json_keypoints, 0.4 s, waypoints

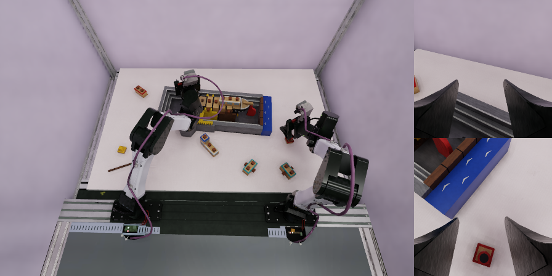R 369 -327 86, 79 47 -40, 52 -85 3, 61. L 557 141 169, 92 35 17, 35 -94 0, 60. Camera -168 6 935, 48 2 -88, 2 -100 -2
{"right": {"points": [274.6, -383.4, 134.4, 347.6, -292.5, 84.8, 390.1, -361.5, 87.3]}, "left": {"points": [445.9, 98.9, 149.0, 570.8, 103.0, 169.0, 542.4, 178.3, 168.9]}}

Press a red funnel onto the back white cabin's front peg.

{"right": {"points": [223.8, -376.6, 115.6, 322.9, -310.1, 73.1, 342.3, -389.0, 72.6]}, "left": {"points": [445.8, 99.0, 148.9, 570.7, 103.1, 169.0, 542.4, 178.3, 168.7]}}
